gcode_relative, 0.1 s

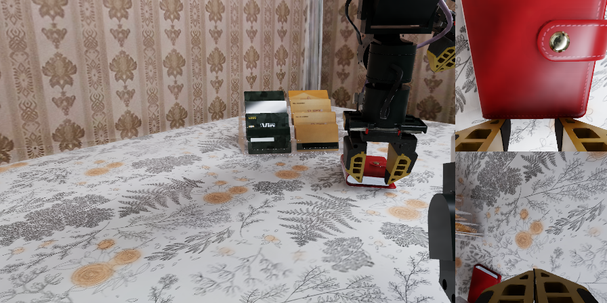R 256 -277 170, 45 8 -89, -57 -74 -35, 0. L 225 15 27, 5 -6 -100, -81 -59 -1, 36. Camera -8 536 228, 69 -65 -30, -69 -73 0

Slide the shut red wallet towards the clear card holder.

T2 G91 G1 X0.7 Y-1.4 Z-0.2 A-0.1 B-0.1 C0.0 S36.4
